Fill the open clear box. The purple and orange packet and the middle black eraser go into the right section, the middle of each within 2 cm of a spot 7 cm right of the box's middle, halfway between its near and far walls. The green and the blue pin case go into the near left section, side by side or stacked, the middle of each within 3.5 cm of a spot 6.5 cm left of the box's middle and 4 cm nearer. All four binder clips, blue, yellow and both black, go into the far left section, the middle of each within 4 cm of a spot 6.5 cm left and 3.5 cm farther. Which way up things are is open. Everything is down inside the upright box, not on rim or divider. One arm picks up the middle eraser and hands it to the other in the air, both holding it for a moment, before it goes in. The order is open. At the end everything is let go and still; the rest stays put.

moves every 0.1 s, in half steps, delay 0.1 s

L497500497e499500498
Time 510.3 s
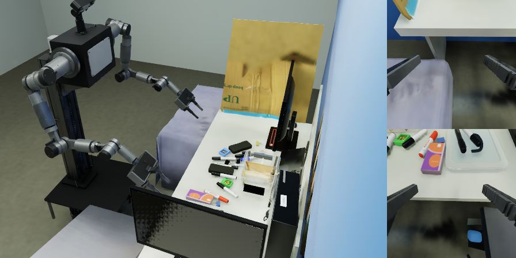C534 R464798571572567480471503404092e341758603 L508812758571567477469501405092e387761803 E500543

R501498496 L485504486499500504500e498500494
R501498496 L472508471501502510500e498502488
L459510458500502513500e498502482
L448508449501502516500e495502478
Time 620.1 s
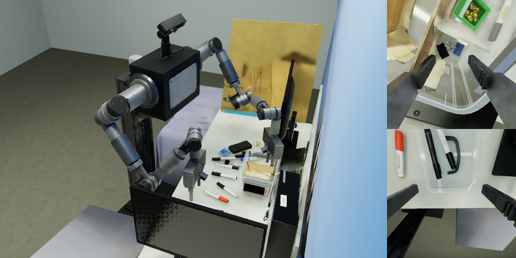C534 R499776540501600499466500406091e455749529 L594793612500600501481500598047e568733674 E500543

L503448508e511486495
L501490502
hold
hold
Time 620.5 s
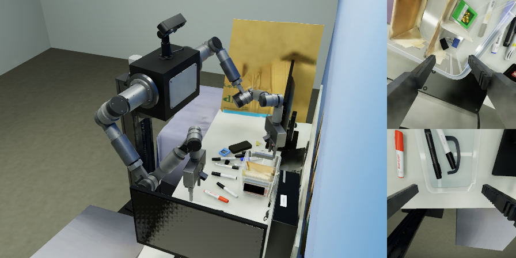C534 R499776540501600499466500406091e455749529 L595781613501600500481500598047e571730673 E500543

hold
L492500503e497504502
L470500509502506499500e493514507
L444498516502514499500e484524512
L420498524502518499500e477534516
L405496533502522499500e470538521
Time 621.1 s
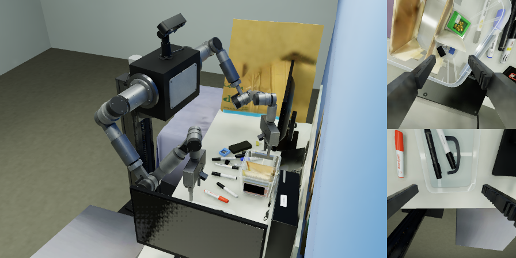C534 R499776540501600499466500406091e455749529 L587781615502600500488500599047e569733675 E500543

L402494540501524502500e469540522
L404494543501522502500e469538522
L416494543498520501500e472532522
L436494537498516501500e477526519
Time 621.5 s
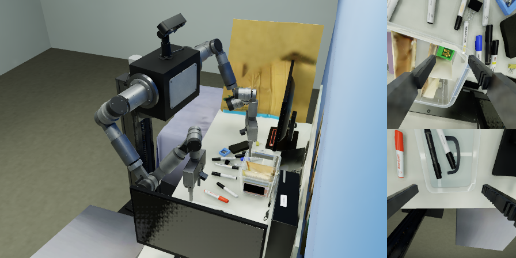C534 R499776540501600499466500406091e455749529 L566780624502600500505500600047e563741679 E500543

L461496524499508503500e485516510
L486498508e495506503
hold
hold
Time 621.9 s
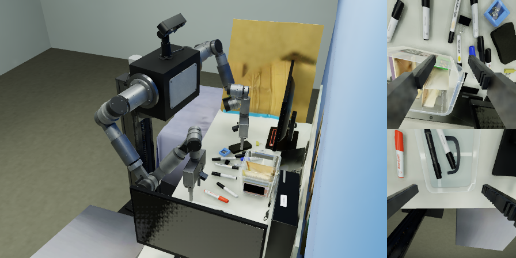C534 R499776540501600499466500406091e455749529 L559779628501600500511500599047e559745682 E500543

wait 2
L489532509500508500500e488516522
L464602529500524500500e460546572
L440646551500536500500e439560606
L442616550502530499500e446544591
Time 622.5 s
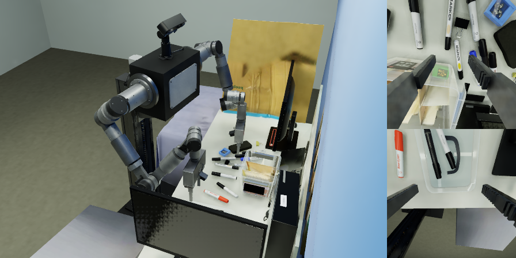C534 R499776540501600499466500406091e455749529 L554793632501600500523500597047e555750690 E500543

L473548524500512500500e474516538
L494510506
hold
hold
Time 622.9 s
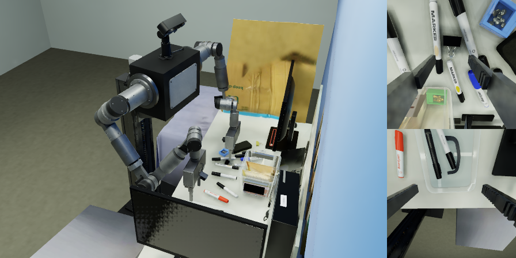C534 R499776540501600499466500406091e455749529 L548804637500600500532500595047e549755700 E500543

hold
L500500500500498500500e499500498
L500500500500492500500e496500498
L497500499499484498500e492502495
L497500499499476498500e488504496
L498498497499468498500e485504495
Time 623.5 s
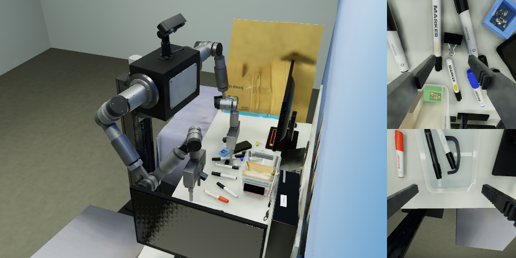C534 R499776540501600499466500406091e455749529 L549804637502600499523500597047e548755700 E500543

L498498497499462498500e482506494
L497500499499458498500e479506497
L496500498499454498500e477508498
L494500499497450499500e475508497
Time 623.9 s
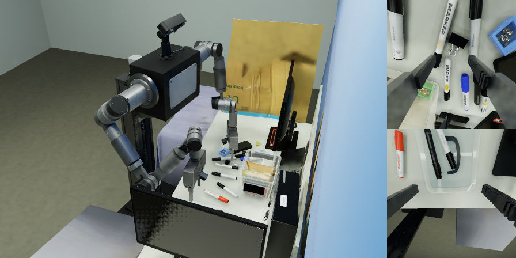C534 R499776540501600499466500406091e455749529 L548804636503600499493501600047e544756699 E500543

L496498500496446498500e474508500
L497498502498444497500e473508498
L497498502497442499500e472508496
L494498501497440499500e470506497
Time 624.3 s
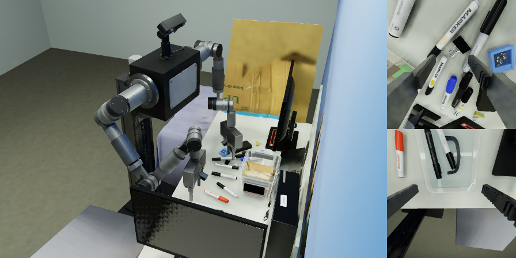C534 R499776540501600499466500406091e455749529 L548803636505600498453504588047e539758699 E500543

L495500503496442498500e470506497
L496500505496444498500e471506499
L494498506497444499500e473504498
L494498506497446499500e475504497
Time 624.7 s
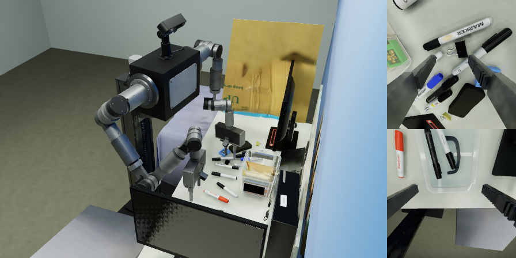C534 R499776540501600499466500406091e455749529 L547803637508600498419507558047e533760698 E500543

L497498507497450499500e476504499
L497498507497454499500e477502498
L494498506497460499500e480502498
L496500505499466498500e483502499
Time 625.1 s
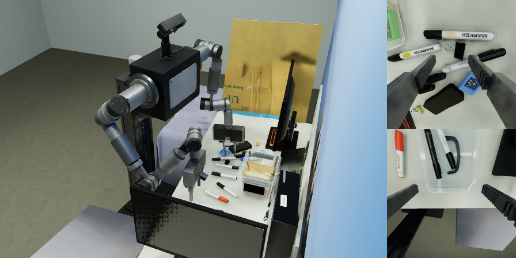C534 R499776540501600499466500406091e455749529 L546803638509600499404509525047e528760698 E500543

L499500506500472500500e486500497
L498498504498480501500e490500499
L498498501500488500500e494500501
L498500501e497500499
